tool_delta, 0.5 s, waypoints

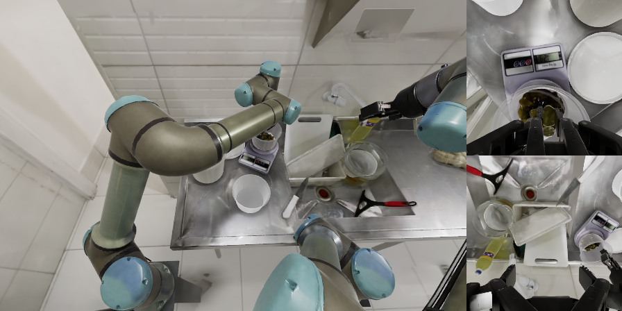R 429 400 443, -1 86 50, -100 2 -5, 88. L 137 676 660, 1 100 0, -81 1 59, 18. Camera 828, 0 80 60, 100 0 0

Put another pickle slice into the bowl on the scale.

L485491551500500500501
